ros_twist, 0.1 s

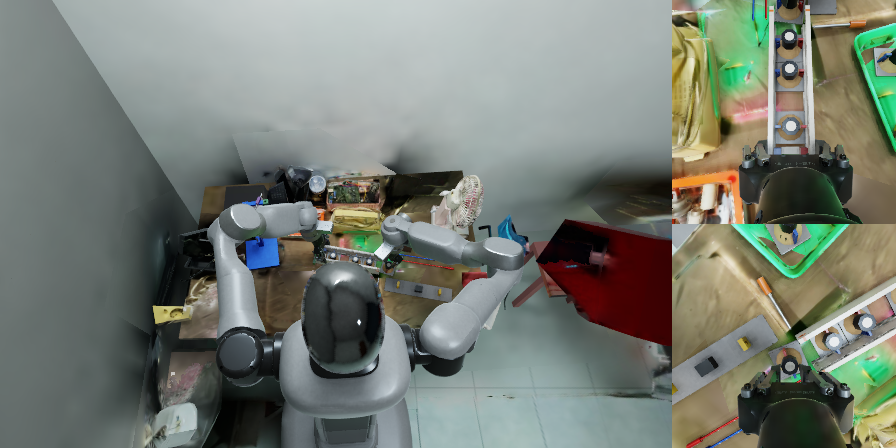R 436 -207 42, 3 -1 -100, 72 69 1, 28. L 502 31 26, -7 -25 -96, -96 26 0, 65. Camera -193 9 1502, 49 -1 -87, -6 -100 -2

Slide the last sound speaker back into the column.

right_twist: {linear: {x: 0.001, y: 0.004, z: -0.013}, angular: {x: 0.00, y: 0.00, z: 0.00}}
right_gripper: {position: 0.000}
left_twist: {linear: {x: 0.000, y: 0.000, z: 0.000}, angular: {x: 0.00, y: 0.00, z: 0.00}}
left_gripper: {position: 0.024}
